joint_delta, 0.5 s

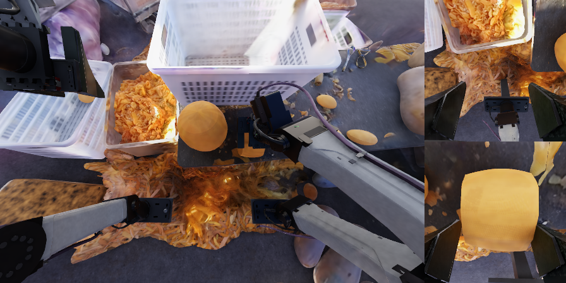R joints 25 75 45 -35 9 21, 245 -148 75, 44 4 -90, 5 -100 -2, 87. L joints 11 85 110 -88 5 11, 273 294 314, 46 0 -89, -2 -100 -1, 87. Camera 74 1 564, 32 0 -95, 1 -100 0

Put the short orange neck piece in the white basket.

R510542474572525508500
